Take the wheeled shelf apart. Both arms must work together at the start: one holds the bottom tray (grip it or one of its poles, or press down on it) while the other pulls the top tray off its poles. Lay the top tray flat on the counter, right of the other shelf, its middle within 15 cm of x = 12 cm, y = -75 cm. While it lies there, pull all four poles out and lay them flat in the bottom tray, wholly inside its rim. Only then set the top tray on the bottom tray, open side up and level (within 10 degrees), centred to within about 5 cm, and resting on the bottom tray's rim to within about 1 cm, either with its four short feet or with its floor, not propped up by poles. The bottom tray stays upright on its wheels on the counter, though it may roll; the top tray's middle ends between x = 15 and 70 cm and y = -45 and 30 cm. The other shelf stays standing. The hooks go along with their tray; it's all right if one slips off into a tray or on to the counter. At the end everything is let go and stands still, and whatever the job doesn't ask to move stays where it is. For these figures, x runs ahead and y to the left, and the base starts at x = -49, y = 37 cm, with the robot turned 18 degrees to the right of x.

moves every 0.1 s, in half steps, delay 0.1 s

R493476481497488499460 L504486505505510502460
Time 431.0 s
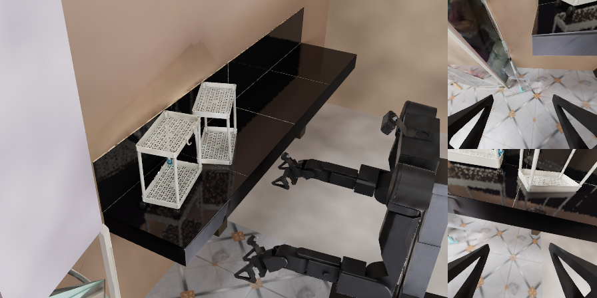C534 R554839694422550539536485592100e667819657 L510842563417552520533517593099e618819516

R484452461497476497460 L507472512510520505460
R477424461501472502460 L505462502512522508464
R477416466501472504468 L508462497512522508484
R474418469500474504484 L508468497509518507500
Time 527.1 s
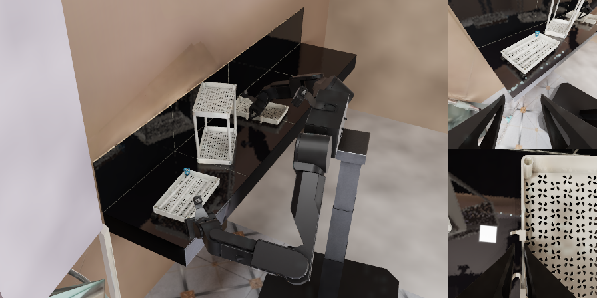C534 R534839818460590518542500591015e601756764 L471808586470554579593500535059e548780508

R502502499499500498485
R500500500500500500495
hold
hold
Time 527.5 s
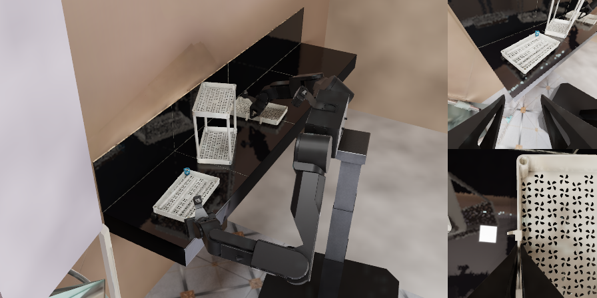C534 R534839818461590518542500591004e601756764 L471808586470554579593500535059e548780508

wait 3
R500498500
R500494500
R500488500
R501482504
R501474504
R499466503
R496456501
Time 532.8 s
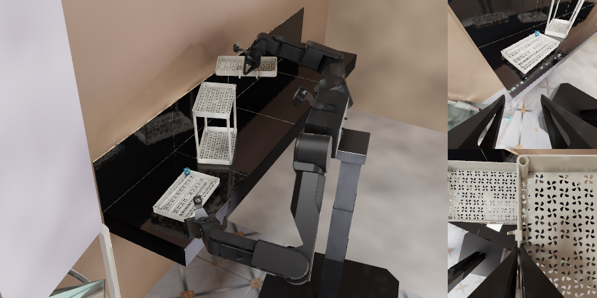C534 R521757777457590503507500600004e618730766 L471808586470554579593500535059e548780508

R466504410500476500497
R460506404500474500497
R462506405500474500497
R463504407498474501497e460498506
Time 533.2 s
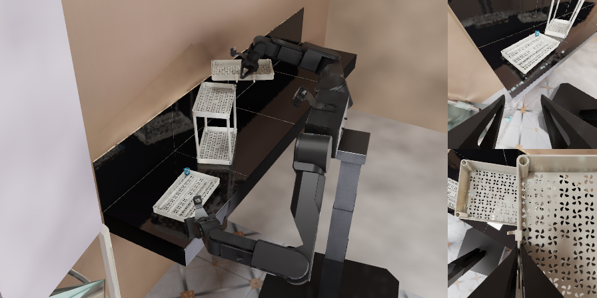C534 R517757765457590499497499600004e615730767 L471808586470554579594500535059e548780508

R466504408498474501497e459494504
R469504411502476499497
R468506408500476500497
R466508402500474500497
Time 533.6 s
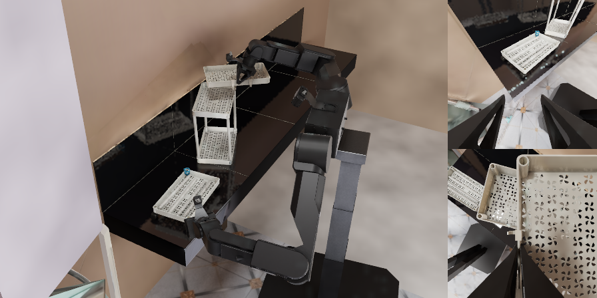C534 R511757750457590492483500598004e608730767 L471808586470554579594500535059e548780508

R469504407500474500497
R470504409500474500497e445490500
R470504409500476500497e444482498
R473502410502476499497
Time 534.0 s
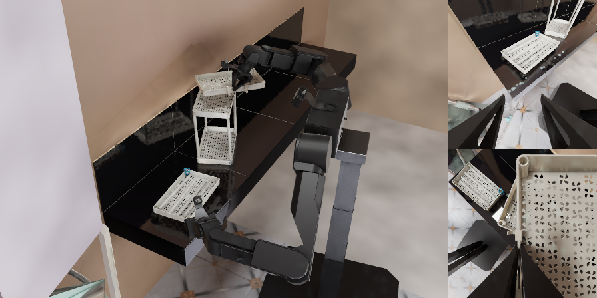C534 R507757737459590488472500596004e600731767 L471808586470554579594500535059e548780508

R471504406500474500497
R473506404499474498497
R474504407500476500497e435484491
R472502408500476500497e435476489
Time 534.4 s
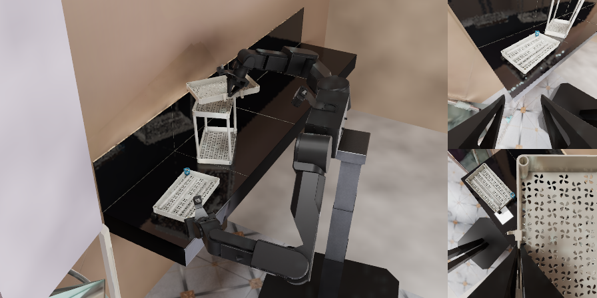C534 R502758721461590481458501591004e589729766 L471808586470554579594500535059e548780508

R476502413502476499497
R475504409500476500497
R476506407499476498497
R476504409500476500497e431474478
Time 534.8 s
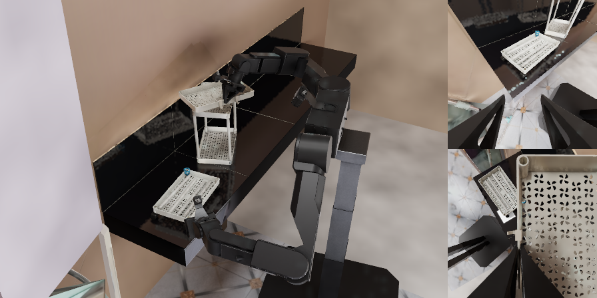C534 R497758708464590477447501585004e578726764 L471808586470554579594500535059e548780508

R476502409500476500497e431466473
R479500416504478499497
R476504413500478500497
R474506414499476498497
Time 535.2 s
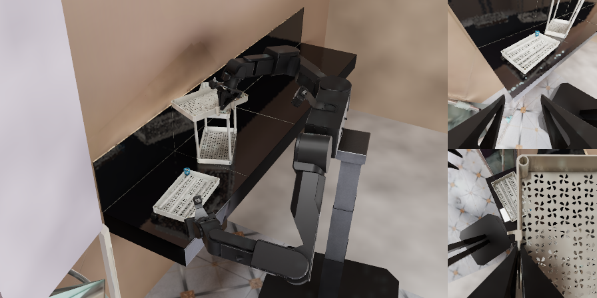C534 R494757694466590473438500578004e568723760 L471808586470554579594500535059e548780508

R473504418499478498497e429476461
R468504422499482498497e430470459
R469502424504482499497
R470502420502482499497
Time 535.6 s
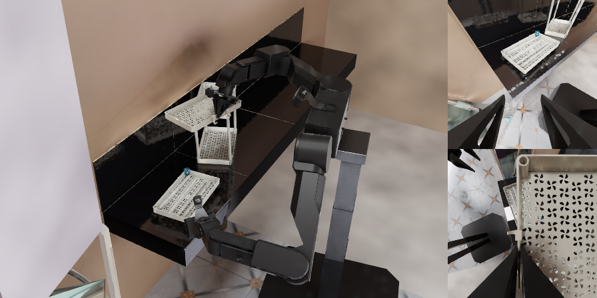C534 R490757680470590468427500569004e556720754 L471808586470554579594500535059e548780508

R472506419499482498497
R472502421500480500497
R468502422500482500497e438476443
R470508420499482498497e439476441
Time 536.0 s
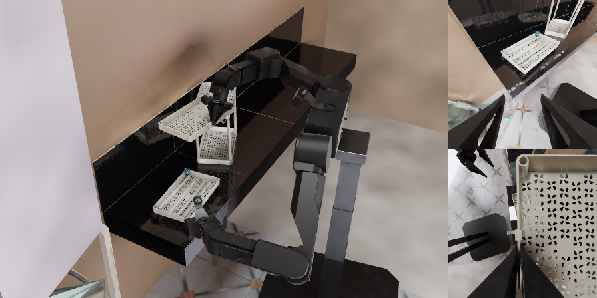C534 R485758666475590464419501559004e545719746 L471808586470554579594500535059e548780508

R471512423504482499497
R470528428502484499497
R474540431501486497497
R479560446501490496497
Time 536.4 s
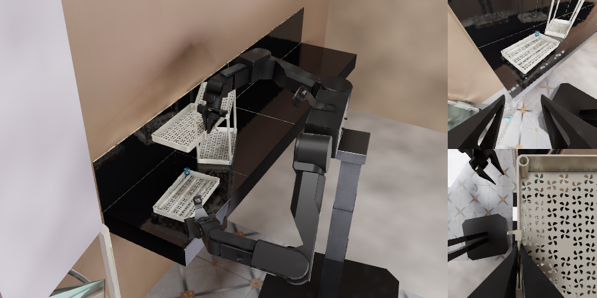C534 R481759653478590462412499548004e536717737 L471808586470554579594500535059e548780508

R484578455499492496497
R495592472501494496497
R499590479501496496497
R501588485
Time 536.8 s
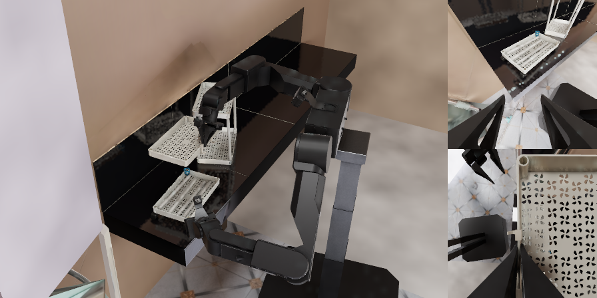C534 R478773647480590461410499544004e530723732 L471808586470554579594500535059e548780508

R503588484
R504590486
R505590485
R504590486e490566484
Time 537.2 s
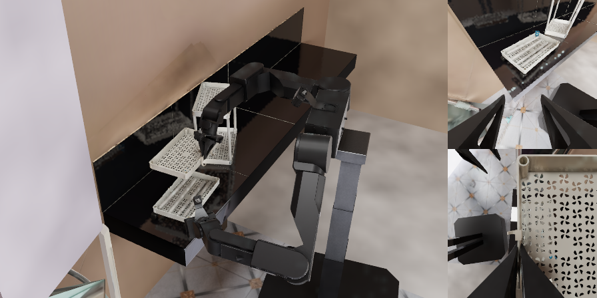C534 R477787647479590461410499544004e530732731 L471808586470554579594500535059e548780508

R505590485e492568484
R506582481498500494497
R505566483
R503556484
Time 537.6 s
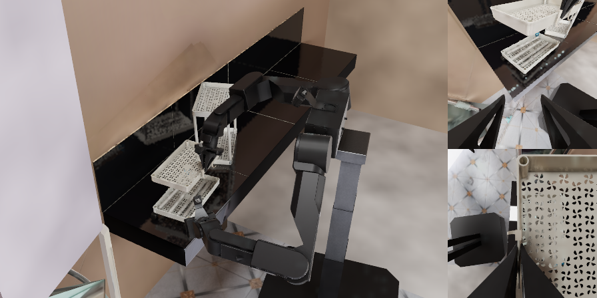C534 R478801647480590461410499545004e529741730 L471808586470554579594500535059e548780508

R503540484
R505538483
R504536482
R505536483
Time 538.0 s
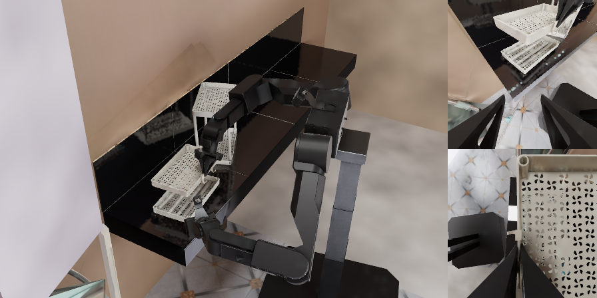C534 R477805647480590461411499545004e529743729 L471808586470554579594500535059e548780508

R507536485
R505532483
R505530483
R507530483
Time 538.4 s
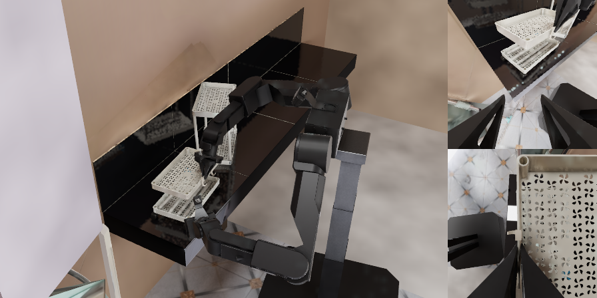C534 R477809648480590461411499545004e529745729 L471808586470554579594500535059e548780508

R507530483
R507524483
R504518482e495522487
R506514481
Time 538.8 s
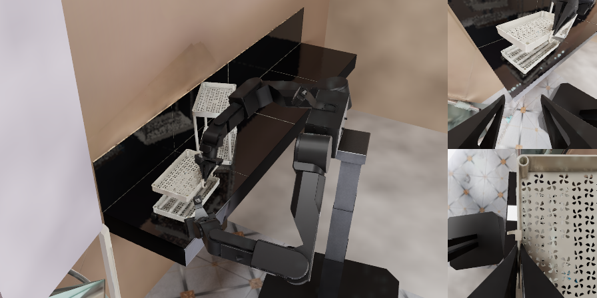C534 R477811648480590461411499545004e529746729 L471808586470554579594500535059e548780508

R505512479
R504508482
R502508480
R503508484
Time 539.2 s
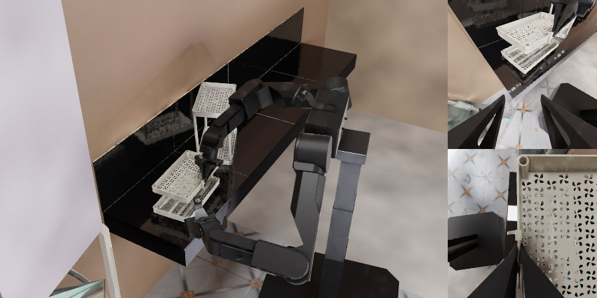C534 R478812646481590461410500544004e529748728 L471808586470554579594500535059e548780508

R502506493
hold
hold
hold
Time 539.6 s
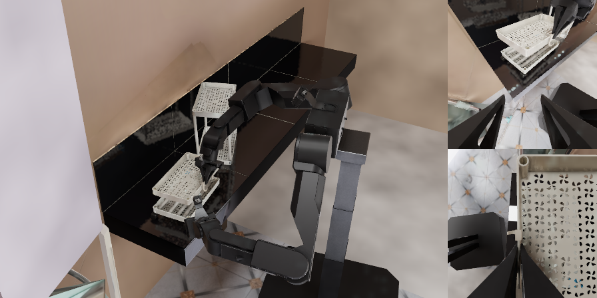C534 R478813645481590460410500544004e528749727 L471808586470554579594500535059e548780508

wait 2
R499522496
R495542493
R499558492501502497497
R504558492
R503548497
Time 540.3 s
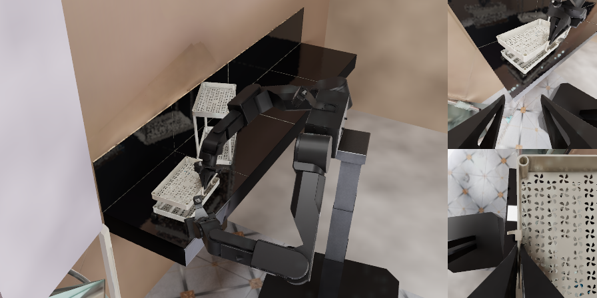C534 R477820644481590461410500544004e528752725 L471808586470554579594500535059e548780508

R503540501
R501524502
R503512501
R504508501e502510499
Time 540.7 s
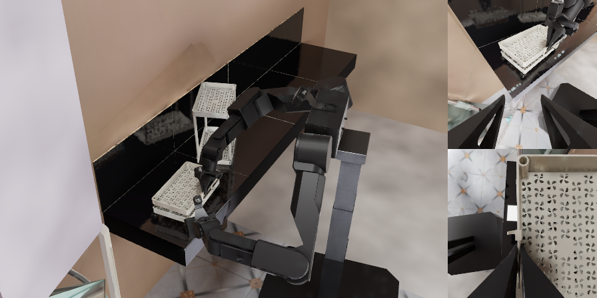C534 R477825644480590461411500545004e528755723 L471808586470554579594500535059e548780508

R504508501
R504508499499502498525
R504508501499502498525
R504506501499500498520
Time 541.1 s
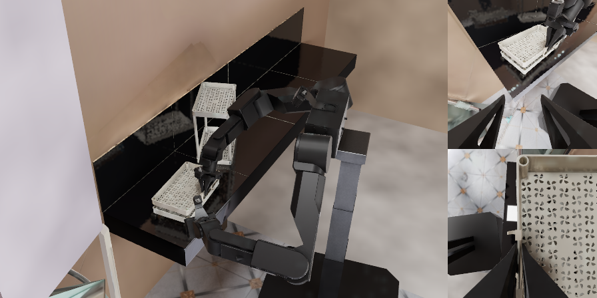C534 R477825644480590461410500545016e528756723 L471808586470554579594500535059e548780508

R503504501
hold
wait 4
R500476500
R501454502
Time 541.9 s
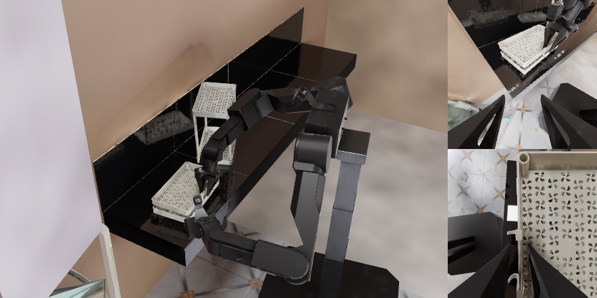C534 R477825644481590461411500545028e528756724 L471808586470554579594500535059e548780508

R509422501499500503532
R518392496498498505532
R537390504498496507521
R556404508498496507500
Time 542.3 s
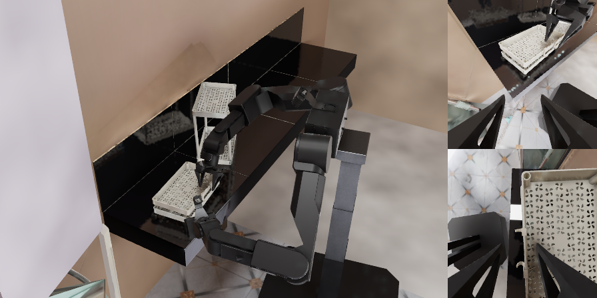C534 R480814643482591462411502546057e529752726 L471808586470554579594500535059e548780508

R568420506497494503500e531486546
R563426503497494503500e529490541
R535450498495498504500
R519474500
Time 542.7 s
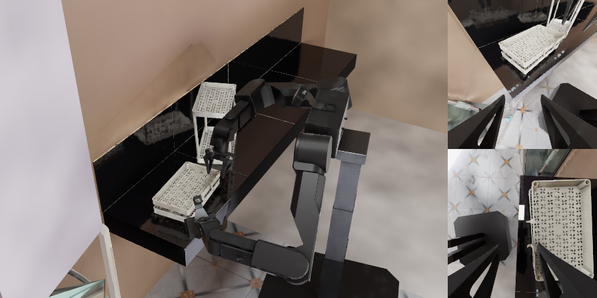C534 R489802644481590462411501546060e533749733 L471808586470554579594500535059e548780508

R506488504
R504488505
R505490507
R504490505
